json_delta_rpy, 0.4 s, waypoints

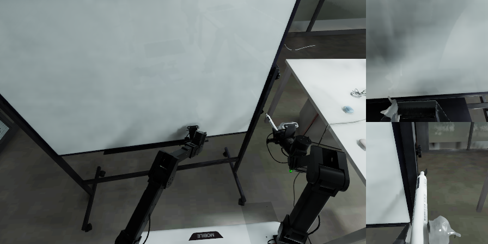R 479 -426 123, 99 7 -15, 7 -100 -3, 14. L 581 2 -40, 81 5 -59, 6 -100 0, 36. Camera -126 76 872, 68 -2 -73, -6 -100 -3

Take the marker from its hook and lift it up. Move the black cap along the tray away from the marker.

{"right": {"position": {"x": -26.3, "y": -0.4, "z": 4.3}, "rotation": {"roll": -0.9, "pitch": -0.5, "yaw": 0.5}, "grip": 0.00}, "left": {"position": {"x": 2.8, "y": -10.1, "z": -13.7}, "rotation": {"roll": 0.6, "pitch": 0.5, "yaw": 1.5}, "grip": 0.28}}
